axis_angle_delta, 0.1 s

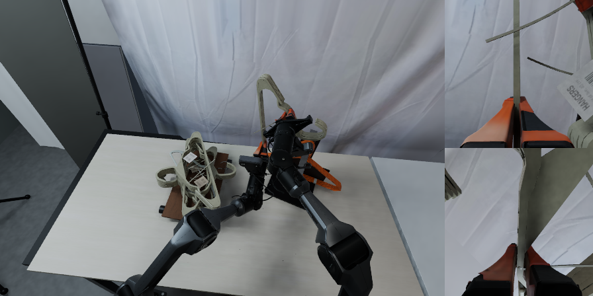R 530 -139 431, 97 -23 2, 19 72 -67, 9. L 530 -77 269, 91 -18 37, -28 -92 26, 5. Camera -95 46 946, 66 4 -75, 9 -100 2

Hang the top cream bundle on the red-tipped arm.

right position: 0.0 0.0 0.0; rotation: -0.70 0.10 0.71 0.1; gripper: 0.0
left position: 0.0 0.0 0.0; gripper: 0.0
